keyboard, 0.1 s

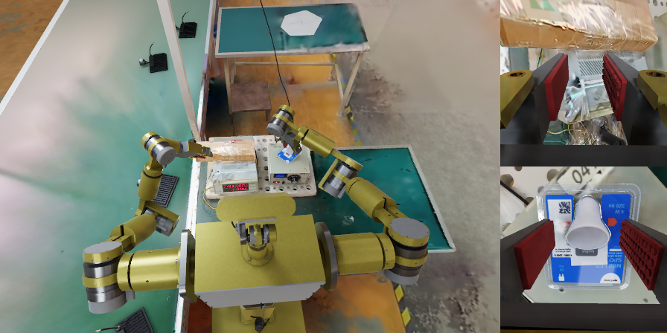R 172 1122 801, 15 97 21, 71 4 -70, 53. L -210 1035 711, 37 83 41, 92 -38 -7, 28. Camera 1323, -2 85 53, 100 2 0

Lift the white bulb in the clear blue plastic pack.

R> d1 f1 z2 L> z2
